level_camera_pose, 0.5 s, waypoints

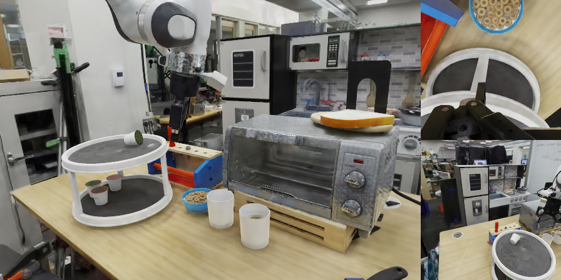R -96 195 728, -20 98 7, -10 5 -99, 78. Camera 433, -2 28 96, 100 5 0
R476549432480598507490505401078

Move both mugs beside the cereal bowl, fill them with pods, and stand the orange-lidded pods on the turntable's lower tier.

R451549462429568517477501403078
